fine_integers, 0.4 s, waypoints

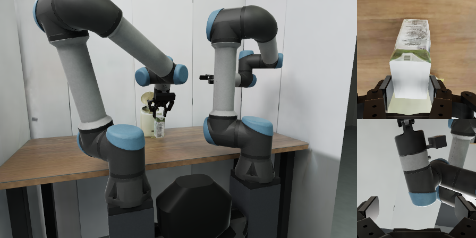R 340 -186 317, -8 100 3, -98 -7 -21, 85. L 406 35 139, 42 -1 -91, 2 100 0, 40. Camera -734 327 330, 93 -32 -18, -33 -94 0
33958,-18590,31662,-13254,9874,11274,8462,40641,3457,13935,287,27076,-54,3984

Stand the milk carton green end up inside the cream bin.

33942,-18605,31668,-13233,9873,11295,8500,46054,3538,27887,-429,23718,158,4001
